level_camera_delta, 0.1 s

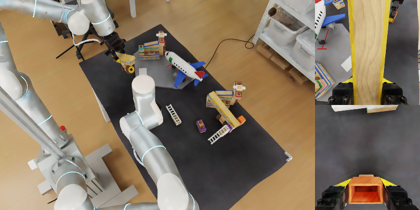R -63 1233 602, 0 100 0, 35 0 -94, 52. L -203 1090 931, 29 94 -19, -70 7 -71, 31. Camera 1260, 0 87 50, 100 0 0

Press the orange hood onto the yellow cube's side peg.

R500500500500500500460 L500500500500500500469
